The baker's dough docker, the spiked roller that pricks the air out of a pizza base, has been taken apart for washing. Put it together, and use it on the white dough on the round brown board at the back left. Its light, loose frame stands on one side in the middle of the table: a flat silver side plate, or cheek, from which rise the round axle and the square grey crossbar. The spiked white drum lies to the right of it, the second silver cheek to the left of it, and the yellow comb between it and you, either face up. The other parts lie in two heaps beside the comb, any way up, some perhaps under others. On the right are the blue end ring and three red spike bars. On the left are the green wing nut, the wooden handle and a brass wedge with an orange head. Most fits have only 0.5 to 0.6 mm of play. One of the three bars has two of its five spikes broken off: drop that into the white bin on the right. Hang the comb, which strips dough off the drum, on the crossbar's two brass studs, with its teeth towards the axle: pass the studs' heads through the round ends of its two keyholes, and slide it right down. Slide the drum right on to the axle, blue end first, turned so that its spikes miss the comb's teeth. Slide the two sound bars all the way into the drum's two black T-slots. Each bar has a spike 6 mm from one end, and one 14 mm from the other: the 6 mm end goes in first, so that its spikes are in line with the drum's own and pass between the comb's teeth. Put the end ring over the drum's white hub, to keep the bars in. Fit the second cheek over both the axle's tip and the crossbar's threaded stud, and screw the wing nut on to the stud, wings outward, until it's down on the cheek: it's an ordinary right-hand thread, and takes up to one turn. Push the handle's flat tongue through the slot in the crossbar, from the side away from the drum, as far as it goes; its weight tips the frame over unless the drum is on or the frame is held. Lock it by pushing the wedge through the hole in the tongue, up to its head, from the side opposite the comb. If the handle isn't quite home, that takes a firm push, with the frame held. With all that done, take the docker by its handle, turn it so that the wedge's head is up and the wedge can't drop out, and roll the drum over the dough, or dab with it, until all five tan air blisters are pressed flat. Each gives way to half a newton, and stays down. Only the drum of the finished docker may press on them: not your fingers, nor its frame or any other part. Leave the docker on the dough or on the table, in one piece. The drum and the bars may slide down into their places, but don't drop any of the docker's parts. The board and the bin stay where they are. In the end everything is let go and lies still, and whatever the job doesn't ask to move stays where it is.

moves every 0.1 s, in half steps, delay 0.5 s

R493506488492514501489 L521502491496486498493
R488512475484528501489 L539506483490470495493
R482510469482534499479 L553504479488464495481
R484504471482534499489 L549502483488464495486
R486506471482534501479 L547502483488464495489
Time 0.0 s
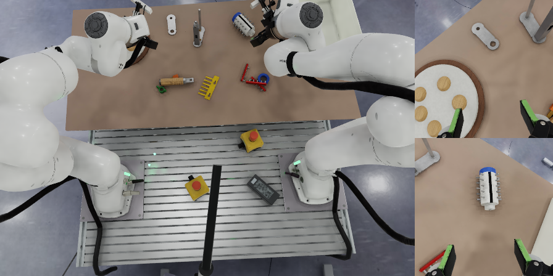C573 R545738429478585547577485562088e600632306 L433740424516586549589509455088e393635295

R486508473482534501488 L549502481488464495500
R486510473482532501478 L549500483490464495486
R484510471482532501486 L547502483490464495486
R482512473482534503477 L549502481488466495490
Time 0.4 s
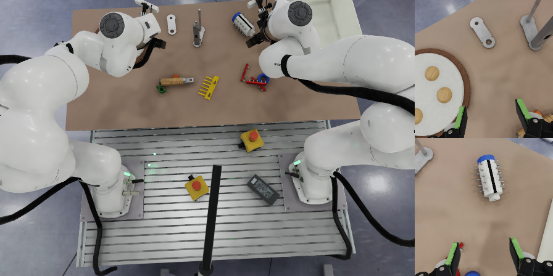C573 R542741423487591540589493545067e597632304 L442741420509589545597501478067e398635294

R484514473482534501485 L551502481488466495500
R484516475480532501478 L551502483488464495487
R482516475480532501484 L551504483488464495487
R483518477482534503491 L549504483488464495490
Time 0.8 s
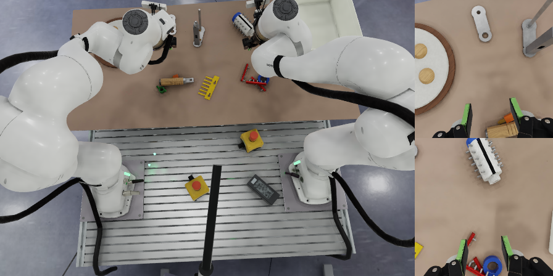C573 R538743417494595530597499522048e594632304 L452742415502592539600496504052e403635294

R484522475482534503500 L549504483488464495500
R485526477482532501500 L549506481490466495486
R485526481482532501500 L551506483490466495486
R491544489486524501500 L549508481488466495490
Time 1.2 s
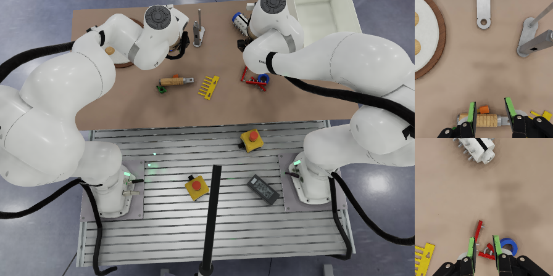C573 R535746411499599517600501498021e592632307 L463743411497595531595493531039e407636298

R494560494490514501500 L549510481488464495500
R496544500496506502500 L547512485488464493500
R498514504 L547514483490466493500
R502492502 L545518483488466495500
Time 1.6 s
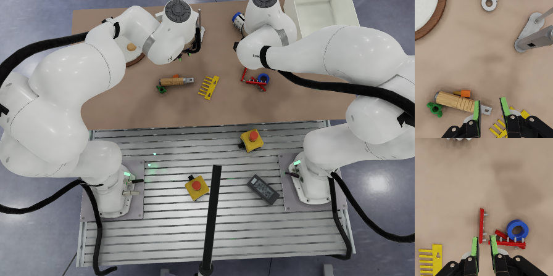C573 R532751406501600504596500473021e590632314 L473744406495597522583492555025e408636305

R502496498 L545520483488466495500
L547524485488466495500
L539524486490470495500
L527518490494480498500
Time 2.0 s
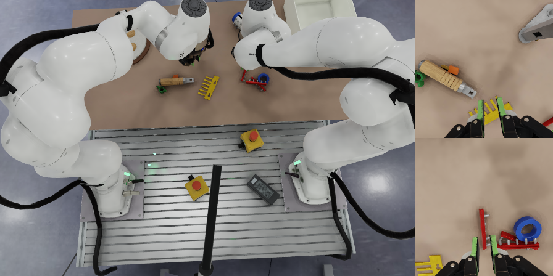C573 R532760405499600499594500467021e589633321 L483747402495599512566494575024e409637314

L512518497498490498500
L506520500500494500500
L506524500
L506520500500498500500
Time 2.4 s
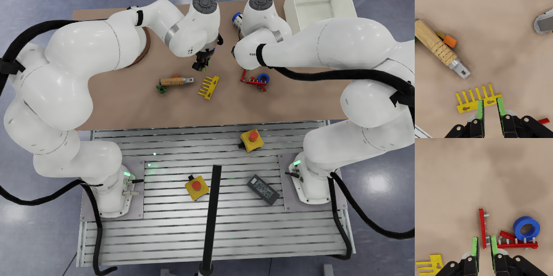C573 R532759405500600499594500467021e589633320 L492752398497600502545499589024e409640324

L504514500
L502514500500496500500
L504516500
L504516500
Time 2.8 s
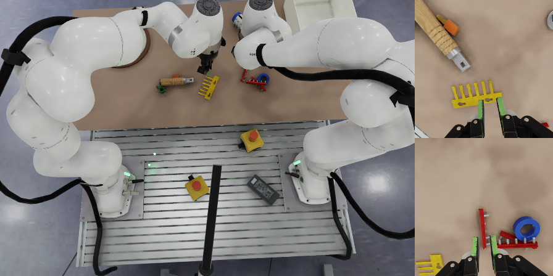C573 R532759405500600499594500467021e589633320 L493756397498600500540500592024e410641328

L504510500
L502504500
hold
hold
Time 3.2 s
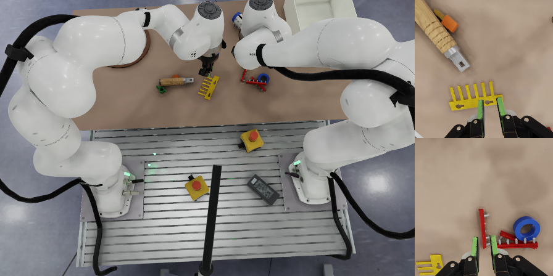C573 R532759405500600499594500467021e589633320 L494759397498600500538501592024e410642330

hold
hold
hold
L498516500500498498500
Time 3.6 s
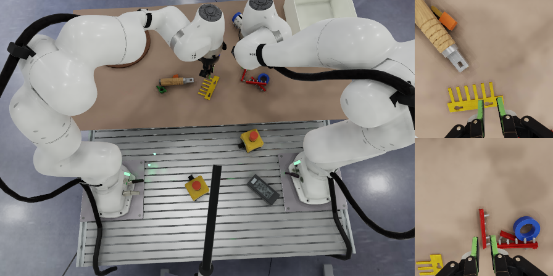C573 R532759405500600499594500467021e589633320 L494761397498600500538500592024e410643332

L496530498
L496538496498500496500
L500520498
L500512500
L500512498
L500518498
L500518500
L500516502
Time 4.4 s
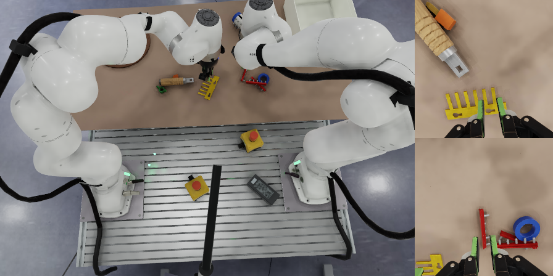C573 R532759405500600499594500467021e589633320 L494766397500600500538500593024e410644334

L500514500
L500514500
L500508500
hold
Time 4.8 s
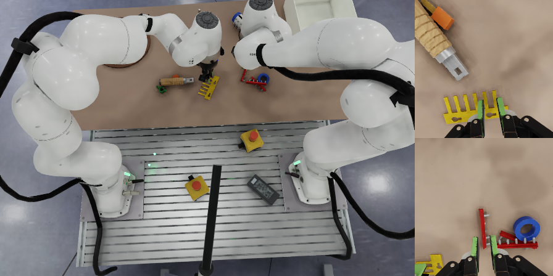C573 R532759405500600499594500467021e589633320 L494769396500600500538501593024e410645336

L502500500500500500476
L500500500500500500476
L500500500500500500478
L500500500500500500479
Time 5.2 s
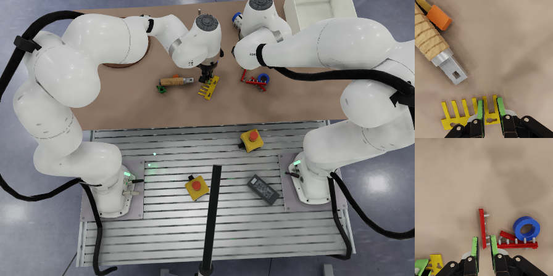C573 R532759405500600499594500467021e589633320 L494771396500600500538500593024e410645337

L500500500500500500479
hold
hold
hold
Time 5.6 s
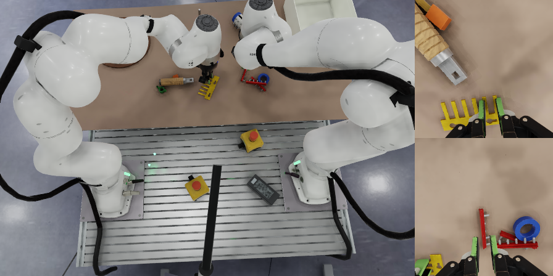C573 R532759405500600499594500467021e589633320 L494771396500600500538500593021e410644334

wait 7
L500462500502502496490
L500424502505506492490
L498408502509514483490
L494424498512518475490
L496444504514520469490
L494442506514520471490
L500438506514520471490
L499438508514520471490
L497440514516520469490
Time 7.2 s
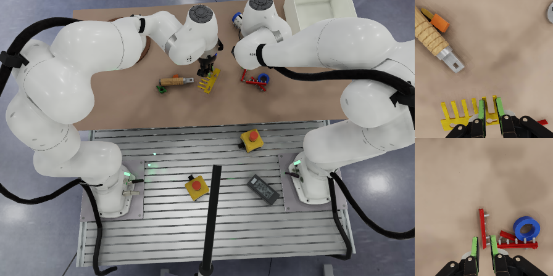C573 R532759405500600499594500467021e589633320 L494754398514599507546487588021e409639319

L497440516516520471490
L497440520514520471490
L497442522514520471490
L498442526514520471490
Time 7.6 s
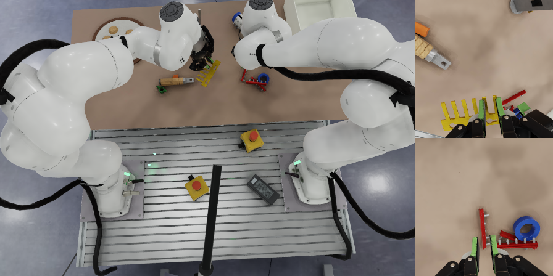C573 R532759405500600499594500467021e589633320 L494743400533593513553470579021e408636306

L496444528516520471490
L498446532514522471490
L496450536514520469490
L497454544514520469490
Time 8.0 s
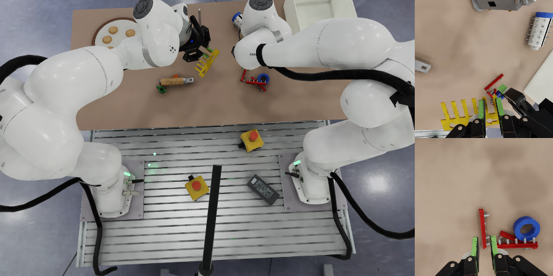C573 R532759405500600499594500467021e589633320 L494731405553583517556450567021e405635300

L497458548516520469490
L496464554516522471490
L496468558516520471490
L496478560516520471490
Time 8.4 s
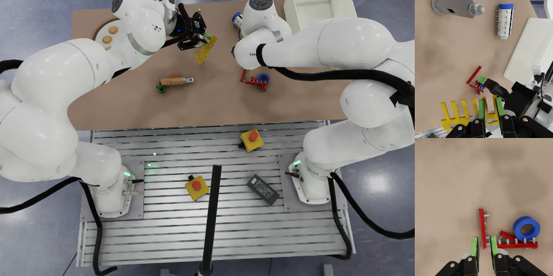C573 R532759405500600499594500467021e589633320 L493719412571568516553433553021e402635302

L494484560516520469490
L492494560514520469490
L492500564516520469490
L496512560516520471490
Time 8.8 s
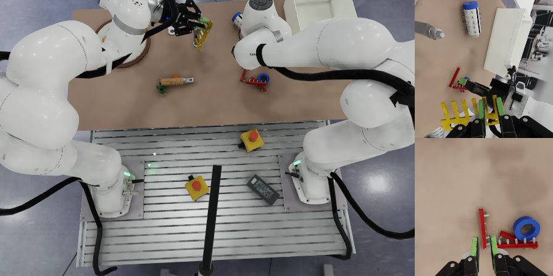C573 R532759405500600499594500467021e589633320 L492712424587548510542416535021e401636313

L496520556516520471490
L495528544514518473490
L496528534512514477490
L498522524511510481490
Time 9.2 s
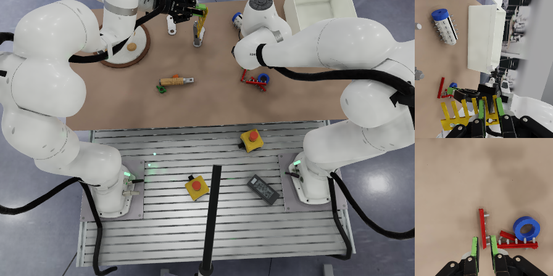C573 R532759405500600499594500467021e589633320 L490711435595531502530407522021e401641328

L501506514507506488490
L499506510505506490490
L498508506507506490490
L498516506505506490490
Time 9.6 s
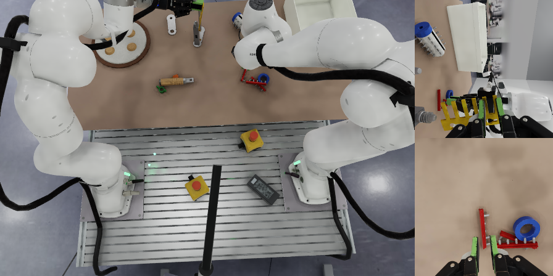C573 R532759405500600499594500467021e589633320 L489718443599513491514401510021e401649346

L497514508505504492490
L500504506505504492490
L500506504505506492490
L498510506505506490490
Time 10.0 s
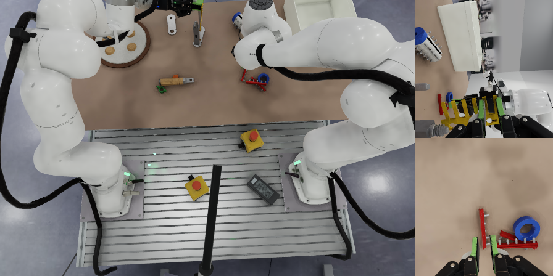C573 R532759405500600499594500467021e589633320 L489721445599506487507400505021e400655353

L500508506505504492490
hold
L500494500
L498492502
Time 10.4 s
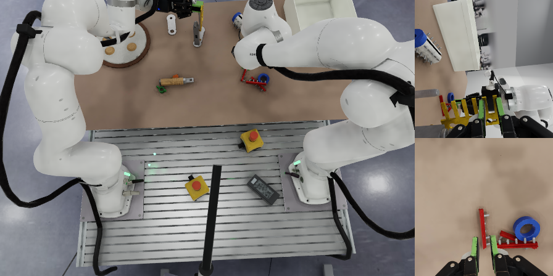C573 R532759405500600499594500467021e589633320 L489724446599502484502400503021e400659358

L498494502
L500496500
L500496500
hold
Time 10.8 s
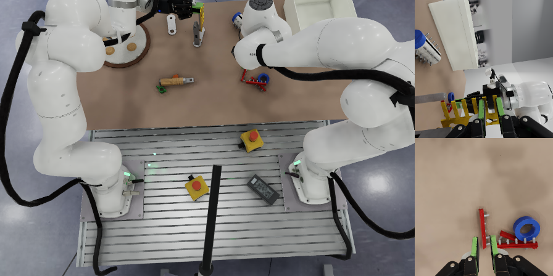C573 R532759405500600499594500467021e589633320 L489725447598499482499400501021e400662360

hold
hold
hold
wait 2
L500524498500502502490
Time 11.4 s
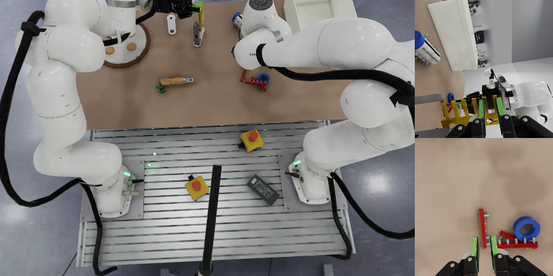C573 R532759405500600499594500467021e589633320 L489725447598499482499400501021e399662361

L502550498500504502490
L502568500
L504560504
L502542502
L502520500
L502520502
L502524502
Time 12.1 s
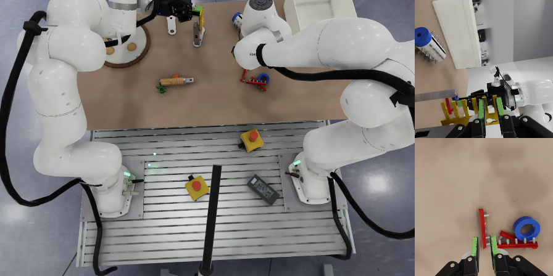C573 R532759405500600499594500467021e589633320 L489733447598500481500400501021e399665363

L502528502
L502522502
L502514502
L502516502
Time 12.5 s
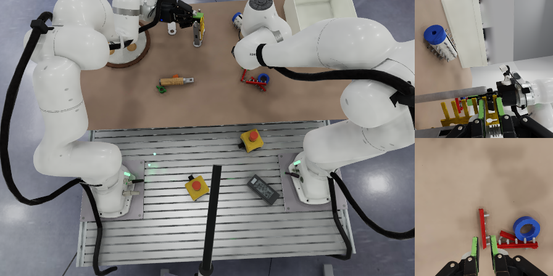C573 R532759405500600499594500467021e589633320 L489740446598500481500400501021e400669366

L502518502
L502518502
L502512502
L502506500
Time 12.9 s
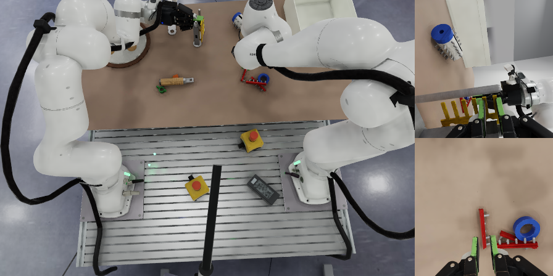C573 R532759405500600499594500467021e589633320 L489744446598500481500400501021e400671367

hold
hold
hold
R500518498
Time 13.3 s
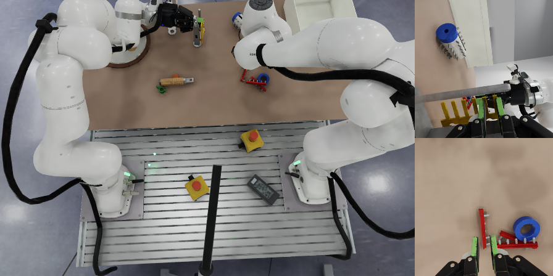C573 R532759405500600499594500467021e589633320 L489746447598499481500400501021e400672368

R498532498
R498540500
R498526504
R500516502
R498516500
R498520500
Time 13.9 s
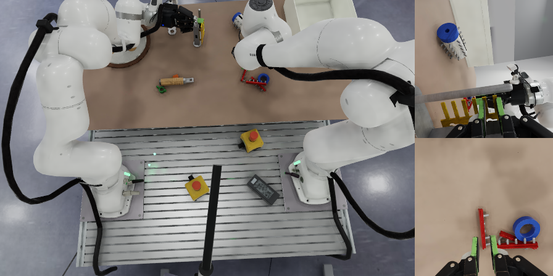C573 R532762404500600499594500467021e588633321 L489747446598500480500400501021e400673368

R498520504
R500516504502498498500
R500512502
R498512500
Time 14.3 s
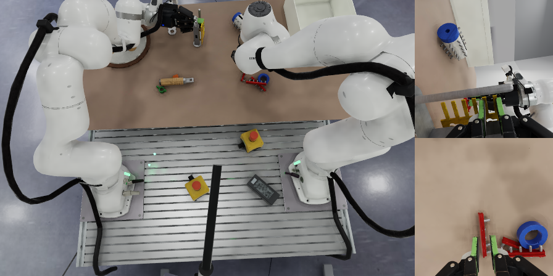C573 R532766404500600499594500467021e588633325 L489747447598500480500400501021e400673368

R498512502
R498510502
R500506502
R500500502500500500480
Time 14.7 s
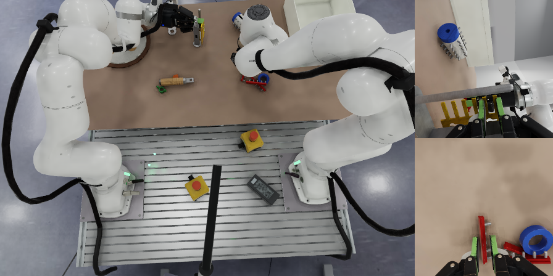C573 R532769404501600500595499468021e588634327 L489747447598500480500400501021e400673368

R500500502500500500480
R500500502500500500482
R500502502500500500491
R500502502500500500491
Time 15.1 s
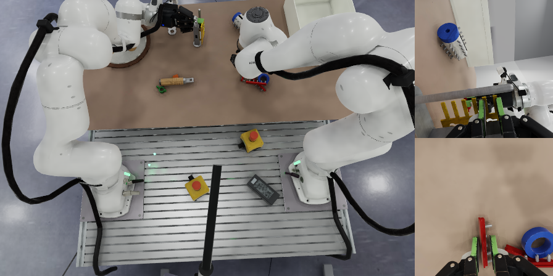C573 R532770404500600500595500468021e587634328 L489747447598500480500400501021e400673368

R500502502500500500491
hold
hold
hold
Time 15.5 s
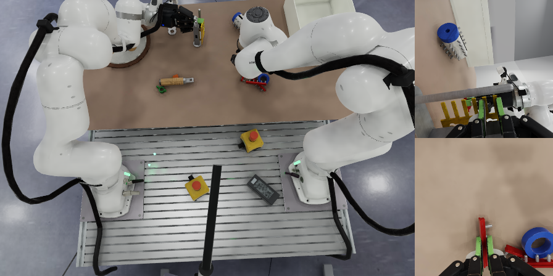C573 R532770405500600500594500467010e588633324 L489747447598500480500400501021e400673368

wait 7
R504456500500506500491
R508410503500512500491
R526380508502522500491
R537388510502530502491
R559420522502534502491
R566428528502536502491
R565442524504530502491
R557454520502522502491
R553466519502520502491
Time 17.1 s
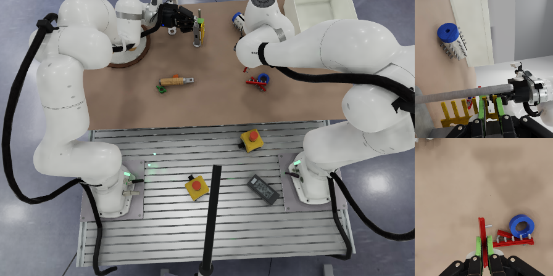C573 R536751407500600502588501453010e590632315 L489747447598500480500400501021e400673368

R557468524502522500491
R559470524502524500491
R559472522502524500491
R559476524502524502491
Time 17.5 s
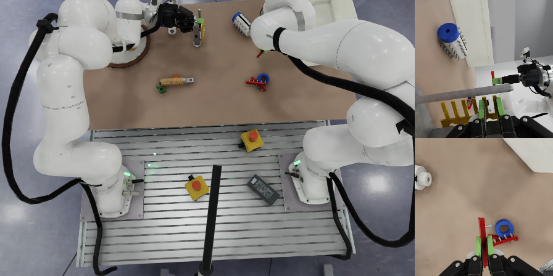C573 R550740413499600504576503435010e592632307 L489747447598500480500400501021e400673368

R561480524502524502491
R557482524502524500491
R558484526502522500491
R558488526502522500491
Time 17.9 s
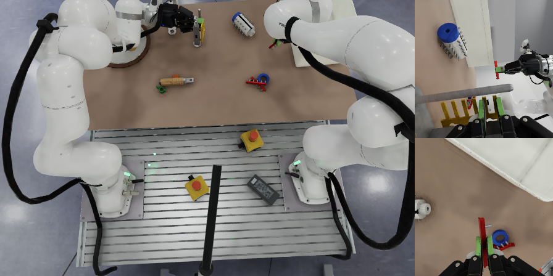C573 R562735419499600506563505422010e592632306 L489747447598500480500400501021e400673368

R562490528502522502491
R533492516502512500491
R533494516502512500491
R545496521502518500491
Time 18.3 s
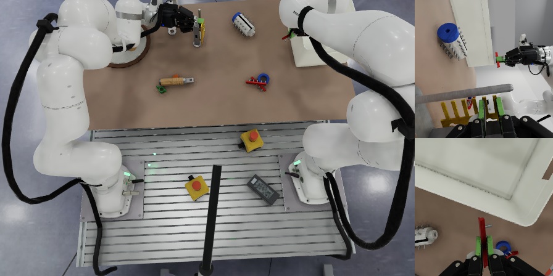C573 R577732426500600507546507411010e593632307 L489747447598500480500400501021e400673368

R568496532502522502491
R539498521502512502491
R531500518502512500491
R543502519504520500491
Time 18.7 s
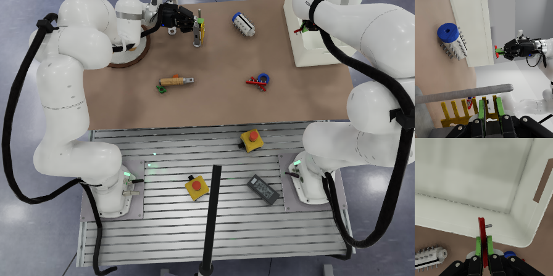C573 R587731430501600509534508406010e594632311 L489747447598500480500400501021e400673368

R562506528504524500491
R554522528502522502491
R541532523502520502491
R531528518502514500491
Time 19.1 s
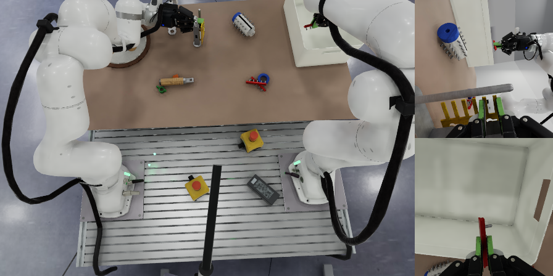C573 R597732435501599510522509403010e595632315 L489747447598500480500400501021e400673368

R515528509502506500491
R498526500
R496528500
R496522500
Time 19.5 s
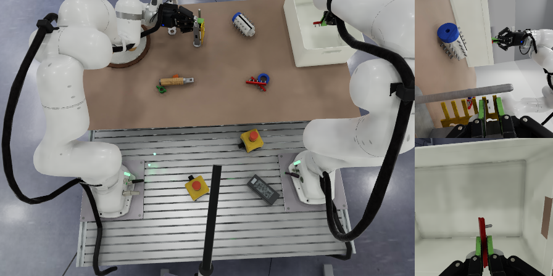C573 R608738440502599511506511401010e597632320 L489747447598500480500400501021e400673368

R496514500
R496510500
R496510502
R498510502
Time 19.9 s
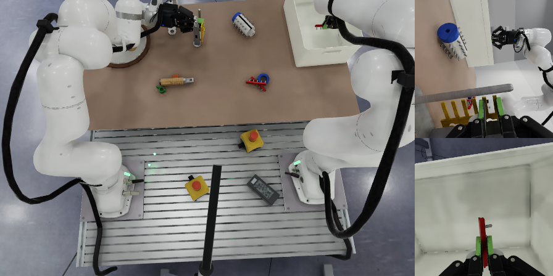C573 R610744441502599511504511401010e598632324 L489747447598500480500400501021e400673368

R498510500
R498508500
R496502500500500500514
R496498500500500500506
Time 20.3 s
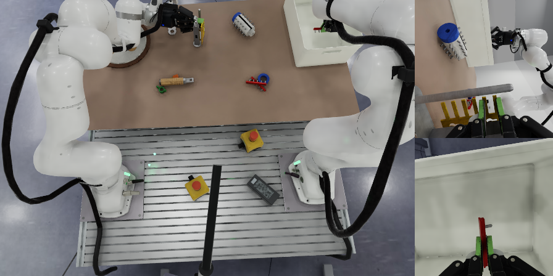C573 R610748441502599511504511401010e599633326 L489747447598500480500400501021e400673368

R496494500500500500506
R496494500
R496494500
R496494500
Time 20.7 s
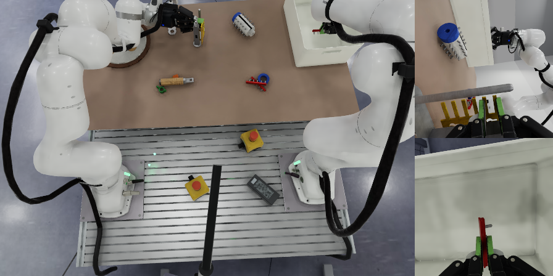C573 R610750441502599511504511401010e599633327 L489747447598500480500400501021e400673368

R498494498
R500496498
hold
hold
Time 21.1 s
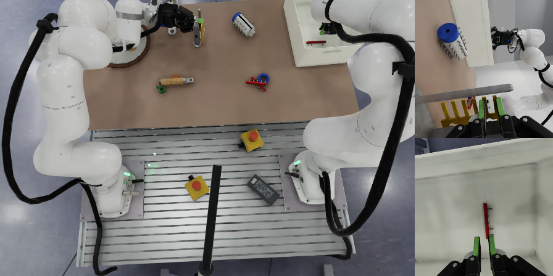C573 R610750441502599511504511401016e599633328 L489747447598500480500400501021e400673368

hold
R500500500502500500515
R500500500502500500515
R500500500500500500512
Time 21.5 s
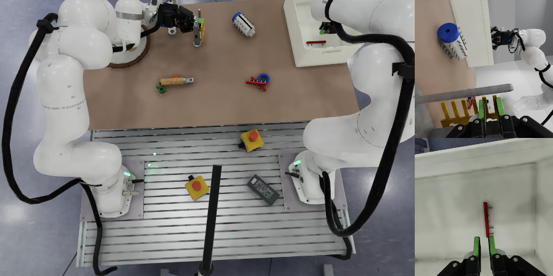C573 R610750441502599511504511401016e599633327 L489747447598500480500400501021e400673368

hold
hold
hold
hold
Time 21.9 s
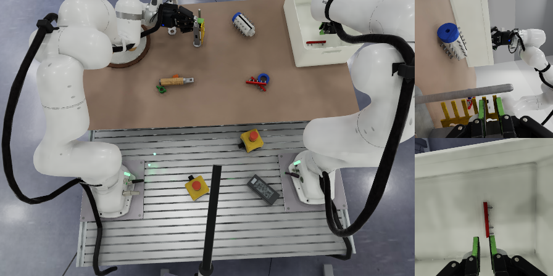C573 R610750441502599512504512401029e599633327 L489747447598500480500400501021e400673368

hold
hold
hold
hold
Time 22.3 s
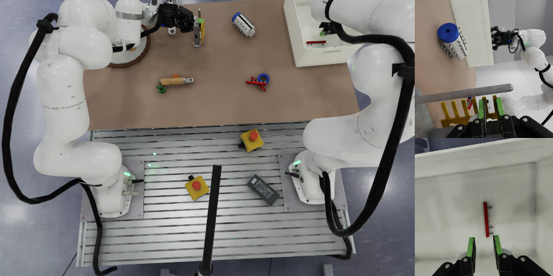C573 R610750441502599511504511401031e598633325 L489747447598500480500400501021e400673368

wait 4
R498452500
R496404500
R472396492500488498500
R451428489500478498500
R434470496500474498500
R434474496500474498500
R440474494500478498500
R438480492500476498500
R436480494500474498500
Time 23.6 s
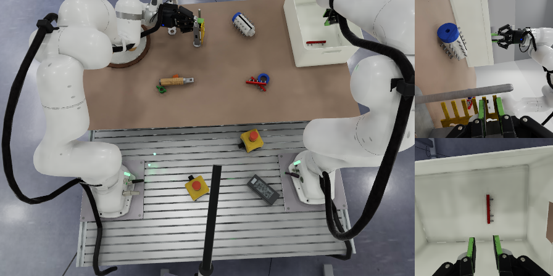C573 R604733441503599512513512402031e596632319 L489747447598500480500400501021e400673368

R438482494500478498500
R438482492500476498500
R438484492500472498500
R442486494500476498500
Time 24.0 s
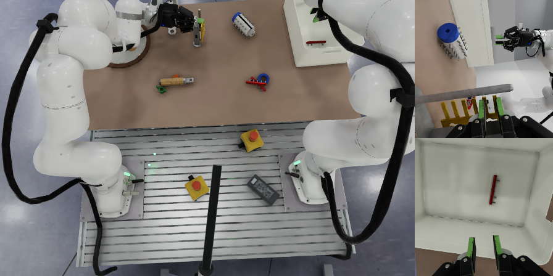C573 R592728441502599513531512406031e595632316 L489747447598500480500400501021e400673368

R442488494500476498500
R438488494500474498500
R436490494500478498500
R436490496500478496500
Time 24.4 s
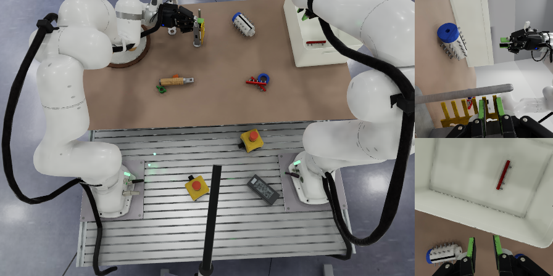C573 R577724440501599514551512415031e594632315 L489747447598500480500400501021e400673368

R438492498500474496500
R436492498500476498500
R438492496500476498500
R436492496500474496500
